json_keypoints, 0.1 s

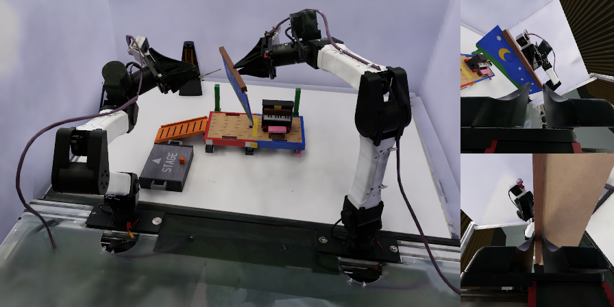R 264 35 346, -4 98 -21, 7 -21 -98, 16. L 224 160 353, 56 -78 29, -47 -2 88, 30. Camera -714 -79 863, 77 11 -63, 14 -99 0
{"right": {"points": [268.7, -82.3, 371.3, 262.4, 38.6, 363.4, 265.0, 31.1, 328.4]}, "left": {"points": [156.4, 252.9, 318.4, 212.3, 159.5, 374.7, 235.7, 160.3, 330.7]}}

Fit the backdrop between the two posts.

{"right": {"points": [272.9, -63.6, 368.6, 248.4, 54.0, 360.8, 251.5, 51.6, 341.1]}, "left": {"points": [140.1, 257.6, 307.5, 193.1, 162.9, 364.4, 210.8, 158.0, 317.9]}}
